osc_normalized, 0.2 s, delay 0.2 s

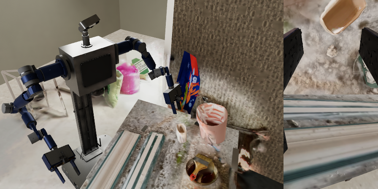R 436 -396 169, 91 0 -42, 12 -96 25, 86. L 446 432 202, 34 5 -94, 20 -98 2, 54. Base. Head 25 50. Camera 1335 -672 1290, -62 54 -56, 66 75 0

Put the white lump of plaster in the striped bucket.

[0.000, 0.000, 0.000, 0.000, 0.000, 0.000, -1.00, -0.073, -0.007, -0.150, 0.029, -0.001, -0.026, -0.20, 0.000, 0.000, 0.000, 0.000, 0.000]
